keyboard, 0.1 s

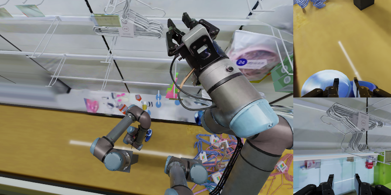R 65 275 337, -38 0 92, -92 -1 -38, 41. L -120 1720 215, 54 84 -9, -51 24 -83, 29. Camera 1883, -7 92 38, 100 8 0

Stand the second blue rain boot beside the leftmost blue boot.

R> x1 L> d1 r8 x1
